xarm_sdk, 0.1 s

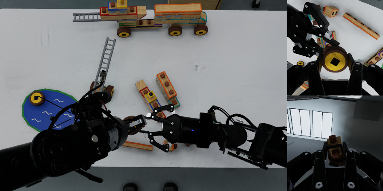R 299 30 195, 14 99 -2, -98 14 -11, 35. L 288 55 233, 26 -31 -91, -30 88 -38, 52. Camera 166 21 1005, 26 0 -97, -1 -100 0
right.set_servo_cartesian([298.7, 30.2, 195.3, -101.3, 83.7, -19.3])
right.set_gripper_position(342)
left.set_servo_cartesian([287.8, 55.2, 233.1, -157.5, 7.9, -157.8])
left.set_gripper_position(498)

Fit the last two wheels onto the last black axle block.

right.set_servo_cartesian([298.6, 30.4, 196.1, -101.1, 83.8, -19.1])
right.set_gripper_position(0)
left.set_servo_cartesian([288.7, 53.3, 225.2, -157.5, 7.9, -157.9])
left.set_gripper_position(109)
